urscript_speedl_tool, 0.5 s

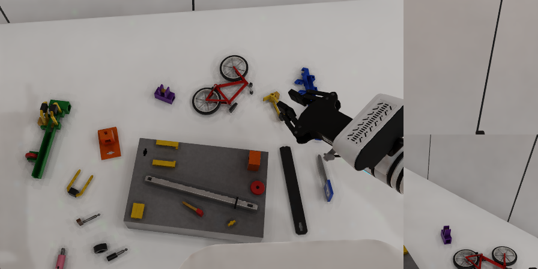R 140 615 345, -55 44 71, 70 -20 68, 20. L -359 569 373, -17 -18 97, 97 -21 13, 62. Camera 753, 0 91 43, 100 0 0

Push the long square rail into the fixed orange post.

speedl(in_tool([-0.019, -0.111, -0.017, 0.38, -0.20, -0.10]), a=5) # right
rq_move(175) # right
speedl(in_tool([0.000, 0.000, 0.000, 0.00, 0.00, 0.00]), a=5) # left
rq_move(0) # left
